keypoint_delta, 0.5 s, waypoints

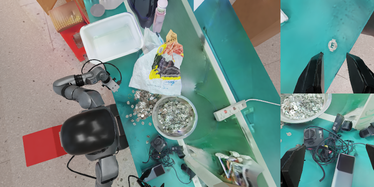R 75 662 -276, 62 59 52, 64 1 -77, 80. L -170 822 188, 26 93 -24, -68 0 -73, 28. Camera 875, 0 98 18, 100 0 0

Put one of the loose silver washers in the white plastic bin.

L505538496501501502494502496
